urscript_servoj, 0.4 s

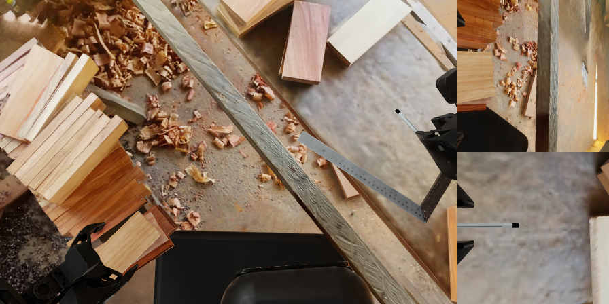R joints 84 -85 -82 -127 -87 67 3, 346 -369 57, 30 19 -93, 54 -84 0, 35. L joints -45 109 -111 -131 36 -11 -8, 199 275 -57, 42 -62 -67, -84 -55 -1, 104. Camera 169 54 991, 19 -2 -98, -11 -99 0
servoj([1.4727, -1.4840, -1.4296, -2.2101, -1.5217, 1.1772, 0.0458]) # right
rq_move(170) # right
servoj([-0.7915, 1.8948, -1.9380, -2.2927, 0.6366, -0.1927, -0.1476]) # left
rq_move(1) # left

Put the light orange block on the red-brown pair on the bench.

rq_move(168) # right
servoj([-0.7165, 2.0008, -1.9651, -2.2640, 0.6414, -0.2935, -0.1316]) # left
rq_move(3) # left
